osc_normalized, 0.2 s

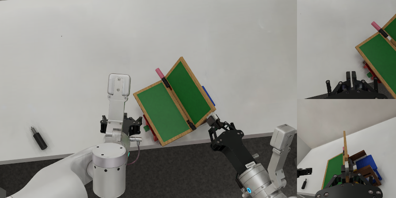R 497 -97 157, 91 40 -7, 32 -81 -49, 7. L 537 109 136, 66 -11 -74, -16 -99 0, 3. Camera 193 89 1060, 38 -5 -92, -12 -99 0

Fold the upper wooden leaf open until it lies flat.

[0.016, -0.043, -0.036, 0.220, 0.092, 0.000, 1.00, 0.000, 0.000, 0.000, 0.000, 0.000, 0.000, 0.90]
